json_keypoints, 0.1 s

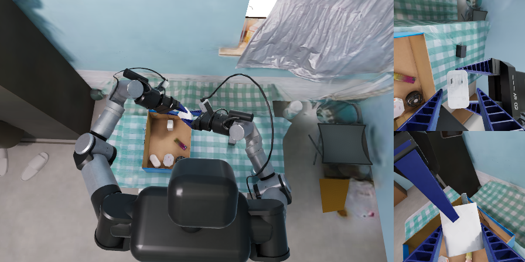R 448 48 255, 36 86 -37, 78 -50 -39, 55. L 455 69 272, 0 -71 -71, -1 -71 71, 54. Camera 27 -12 1341, 30 1 -95, 3 -100 0
{"right": {"points": [404.5, -54.9, 298.4, 419.0, 66.6, 269.3, 477.3, 29.3, 239.9]}, "left": {"points": [454.8, 153.6, 356.8, 454.4, 42.7, 298.0, 455.2, 94.7, 246.0]}}

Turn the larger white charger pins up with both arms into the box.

{"right": {"points": [404.4, -54.9, 298.3, 434.9, 56.3, 261.2, 461.4, 39.4, 247.9]}, "left": {"points": [454.4, 149.6, 350.9, 454.2, 38.9, 291.8, 454.6, 91.0, 240.0]}}
